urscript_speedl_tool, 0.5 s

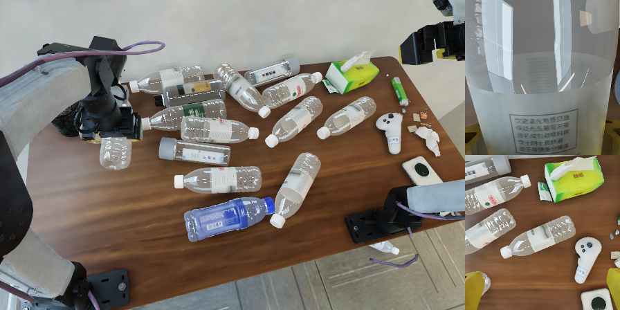R 446 368 453, -13 88 46, 97 1 24, 94. L -199 581 334, -1 100 7, 100 0 10, 61. Camera 671, 10 88 46, 99 -12 0

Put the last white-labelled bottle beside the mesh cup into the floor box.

speedl(in_tool([0.000, 0.000, 0.000, 0.00, 0.00, 0.00]), a=5) # right
rq_move(0) # right
speedl(in_tool([-0.003, -0.087, -0.077, -0.08, 0.10, 0.00]), a=5) # left
rq_move(199) # left
